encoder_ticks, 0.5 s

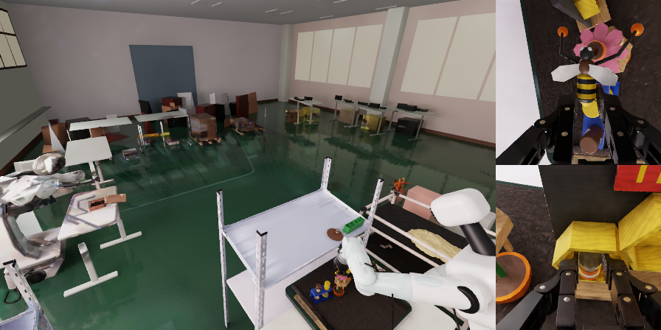R joints 50 -78 -81 58 -52 36 21, 546 -17 88, 81 27 -51, 32 -95 0, 23. L joints -99 57 74 -72 -79 -66 152, 526 133 223, 30 -32 -90, -94 8 -34, 19. Camera -117 1122 1421, 79 -45 -42, -49 -87 0
2614,1157,1128,2713,1451,2453,2285,23,926,2694,2895,1230,1148,1294,3775,19

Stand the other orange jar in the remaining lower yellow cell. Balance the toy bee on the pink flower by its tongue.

2611,1155,1128,2705,1432,2453,2302,35,935,2695,2896,1232,1151,1301,3778,0
